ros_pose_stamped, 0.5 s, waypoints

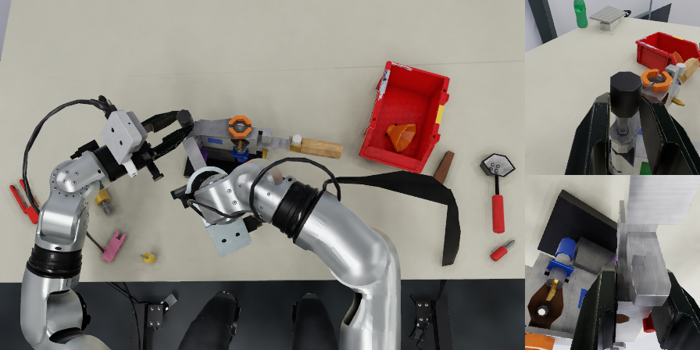R 295 88 123, 23 13 -96, -50 87 0, 20. L 376 130 190, 63 -76 -14, -77 -63 -6, 20. Camera 137 -6 823, 26 2 -97, 8 -100 0
right_pose: {position: {x: 0.2952, y: 0.0880, z: 0.1231}, orientation: {x: -0.255, y: 0.958, z: 0.035, w: 0.128}}
right_gripper: {position: 0.0198}
left_pose: {position: {x: 0.3758, y: 0.1298, z: 0.1905}, orientation: {x: 0.675, y: -0.341, z: 0.600, w: 0.260}}
left_gripper: {position: 0.0199}

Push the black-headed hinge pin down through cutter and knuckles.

right_pose: {position: {x: 0.2952, y: 0.0879, z: 0.1232}, orientation: {x: -0.260, y: 0.957, z: 0.036, w: 0.125}}
right_gripper: {position: 0.0053}
left_pose: {position: {x: 0.3759, y: 0.1297, z: 0.1898}, orientation: {x: 0.676, y: -0.341, z: 0.600, w: 0.260}}
left_gripper: {position: 0.0060}
